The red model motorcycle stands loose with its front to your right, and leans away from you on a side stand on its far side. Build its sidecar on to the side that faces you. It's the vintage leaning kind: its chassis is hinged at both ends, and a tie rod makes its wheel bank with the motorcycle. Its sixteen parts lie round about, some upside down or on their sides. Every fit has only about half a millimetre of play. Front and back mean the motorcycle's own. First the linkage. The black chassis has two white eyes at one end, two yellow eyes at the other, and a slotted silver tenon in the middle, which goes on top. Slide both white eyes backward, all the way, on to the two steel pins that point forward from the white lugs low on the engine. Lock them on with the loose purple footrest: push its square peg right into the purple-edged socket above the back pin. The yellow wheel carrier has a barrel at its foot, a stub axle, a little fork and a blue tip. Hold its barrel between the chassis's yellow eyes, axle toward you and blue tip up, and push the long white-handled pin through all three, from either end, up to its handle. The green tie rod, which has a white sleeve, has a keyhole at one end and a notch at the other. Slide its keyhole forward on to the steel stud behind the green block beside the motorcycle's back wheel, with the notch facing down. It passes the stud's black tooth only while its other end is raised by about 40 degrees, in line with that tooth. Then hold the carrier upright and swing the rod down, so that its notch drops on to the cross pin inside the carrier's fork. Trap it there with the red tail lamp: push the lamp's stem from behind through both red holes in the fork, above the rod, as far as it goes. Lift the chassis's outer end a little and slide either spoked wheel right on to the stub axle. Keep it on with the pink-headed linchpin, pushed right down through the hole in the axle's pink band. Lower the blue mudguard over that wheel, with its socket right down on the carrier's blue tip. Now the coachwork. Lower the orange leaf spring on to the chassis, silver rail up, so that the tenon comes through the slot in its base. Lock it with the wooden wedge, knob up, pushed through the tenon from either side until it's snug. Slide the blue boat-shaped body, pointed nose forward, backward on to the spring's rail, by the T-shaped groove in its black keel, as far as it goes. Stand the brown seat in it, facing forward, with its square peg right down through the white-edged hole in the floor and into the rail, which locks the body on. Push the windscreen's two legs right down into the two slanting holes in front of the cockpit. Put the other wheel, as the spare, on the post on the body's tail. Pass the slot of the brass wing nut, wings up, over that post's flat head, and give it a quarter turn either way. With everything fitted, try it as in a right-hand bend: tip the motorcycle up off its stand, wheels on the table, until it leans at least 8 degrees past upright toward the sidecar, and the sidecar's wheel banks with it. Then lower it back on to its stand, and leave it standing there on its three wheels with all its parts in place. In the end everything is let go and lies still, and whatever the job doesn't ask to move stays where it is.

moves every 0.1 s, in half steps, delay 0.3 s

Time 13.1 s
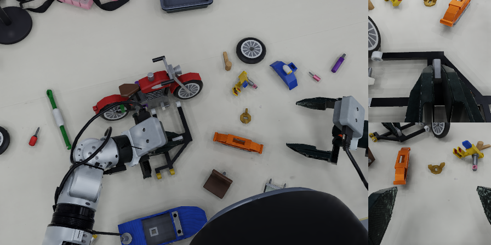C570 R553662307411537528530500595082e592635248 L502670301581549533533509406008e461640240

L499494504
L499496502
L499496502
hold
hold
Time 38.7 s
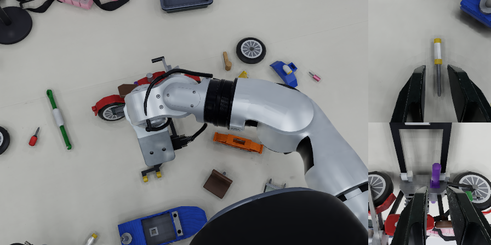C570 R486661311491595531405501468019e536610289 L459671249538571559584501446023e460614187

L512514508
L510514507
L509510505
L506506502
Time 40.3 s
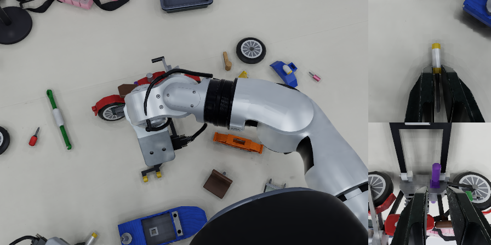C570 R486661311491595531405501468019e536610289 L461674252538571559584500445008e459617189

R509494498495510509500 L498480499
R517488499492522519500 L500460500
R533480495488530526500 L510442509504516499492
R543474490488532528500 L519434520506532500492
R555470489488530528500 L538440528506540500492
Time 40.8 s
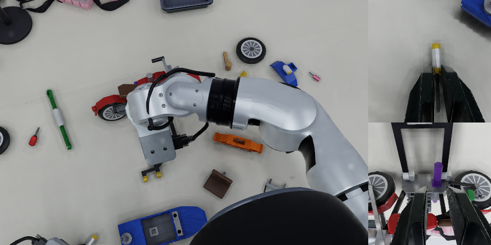C570 R488660311490595530404499472019e538610290 L461673251538573557584498446008e459616189

R560470487488526526500 L553446533506540500492
R549474490492520520500 L548460527504530499492
R547474489492516519500e568486495 L553468531504526499492
R555474491492518519500e574482491 L561472535504526499492
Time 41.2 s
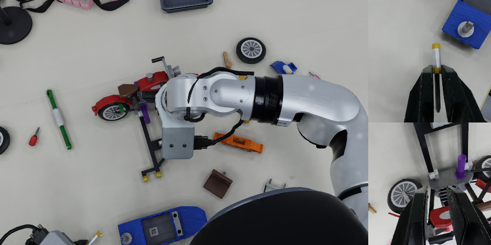C570 R498657312483595527402484493019e553613293 L466664253548572550573498432008e456610191

R564480490490520518500 L570474538502528499492
R561484485490518520500 L573480534501526498492
R565476492492520520500 L576486531499524498492
R565474492492518520500 L579490530499524496492
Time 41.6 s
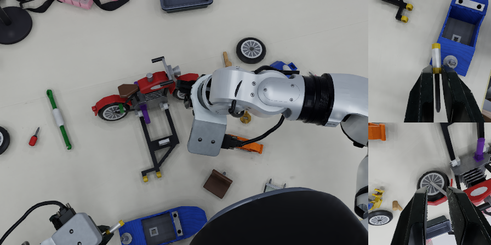C570 R510653312477594526404475507019e567611291 L475659258556572541559500419008e451608197

R563478492492518520500 L579496528497522495492
R564480494492518520500 L580504520491522495492e485550585
R564480494492518520500 L579510515489522497492
R556482494491518522500 L573516514487522500492
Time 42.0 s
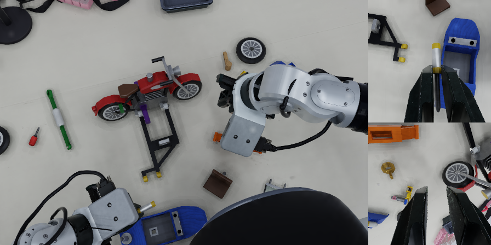C570 R524650311471593525408466522019e581608285 L488654266562571534544504410008e445609210

R554484493491518522500 L570518519491522503492
R552488495492518520500 L567516528496524505492
R549490498492520520500 L566516532499524504492
R542494498492520520500 L564518536501524504492
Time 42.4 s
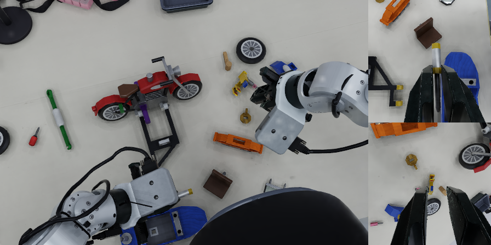C570 R536647310465590525416458535019e592602275 L503654271569569522531500405008e444619227

R542498500492520520500 L563518540501524504492
R534504498492520519500 L565522542503526505492
R528514498490520518500 L563526542503528503492
R524518497489520516500 L561524539506530502492
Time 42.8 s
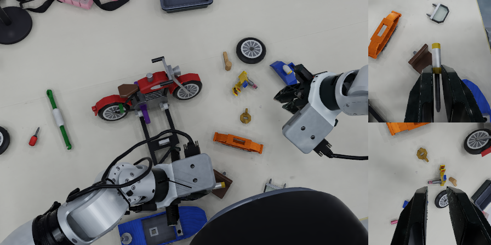C570 R545645310458587526426451546019e596594266 L516656276571569509515497401008e451626244

R517516499491514508500 L547526537506528502492
R513510498495508503500 L536526532506526502492
R509508498 L529522528508524500492
R509508498 L526514525509520498492
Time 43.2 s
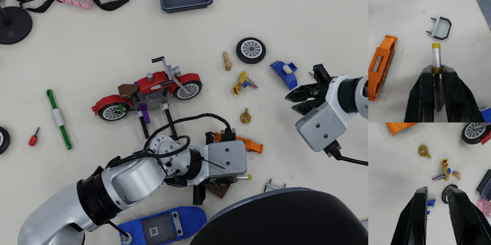C570 R549646310452584527436446555019e596590263 L528662280571570496498496400008e460628255

R509508498 L518506522509514498492
R509508498 L514502517509510498492
R506506500 L512502516509510498492
R504504499 L511502514508508500492
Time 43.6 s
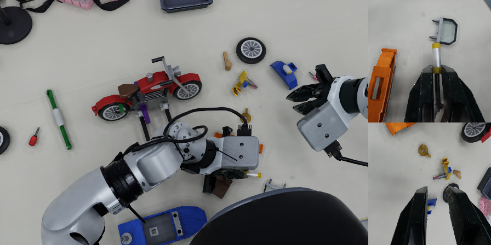C570 R549646310452583527438446556019e596589263 L532667283570570487486495401008e467629260

L511502514508508500492
L511502514509508498492
L511502514509508498492
L509498513509506498492
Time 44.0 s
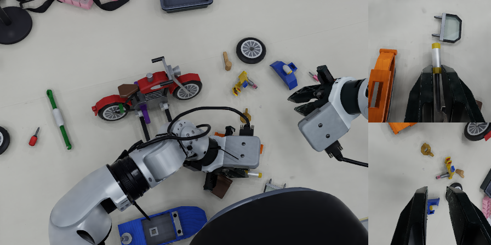C570 R550647310452584527438446558019e596589263 L533670284570570484483495402008e469630260

L507492511507506498492
L507488511507504498492
L507488511507504498492
L507486511507504498492
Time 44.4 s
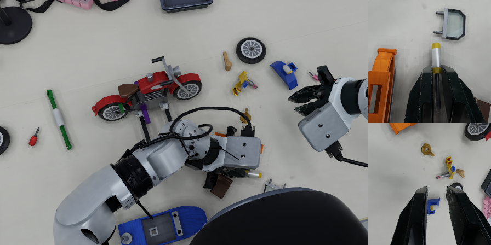C570 R550647310452584527438446558019e596589263 L534672284569570484481496402008e470630261

L507486511507504498492
L506488508504502499492
L502492507
L501494504
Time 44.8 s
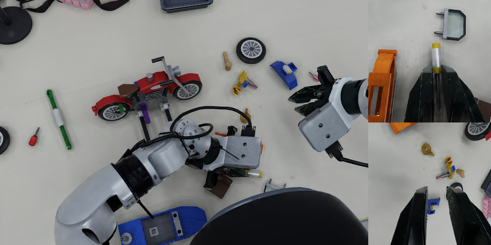C570 R550647310453584527438447558019e596589263 L534672285569570483480497402008e470630261

L501496502
hold
hold
hold
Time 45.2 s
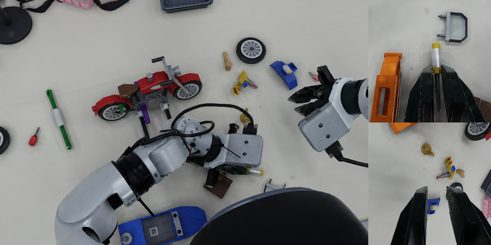C570 R550647310453584527438447558019e596589263 L534671285569570484479498402008e471630261

hold
L500506500
L500512500
L500514500
L497518497500502500492
L497520495
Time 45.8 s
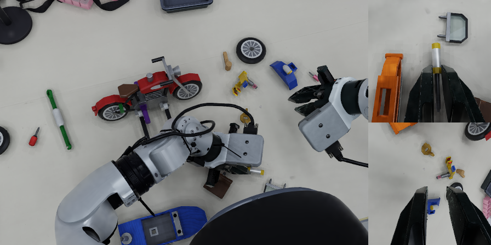C570 R550647310453584527438447558019e596589263 L535671286569570484479499402008e471630262

L497520495
L499514496
L499508498
L499506496
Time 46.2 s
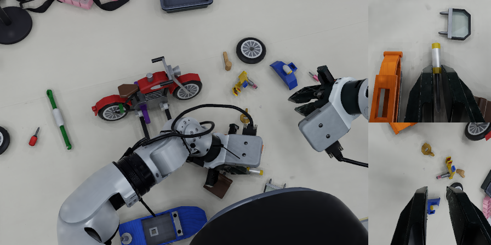C570 R550647310453584527438447558019e596589263 L534673286569570484478499402008e471630261

L499506496
L499506496
L499504498
hold
L500502500498500499514
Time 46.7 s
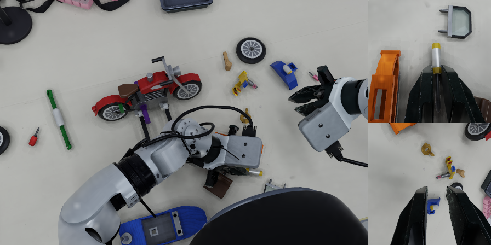C570 R550647310453584527438447558019e596589263 L534674286569570484478499402008e472631261

L500502500498500499508
L498502499498500499505
hold
hold
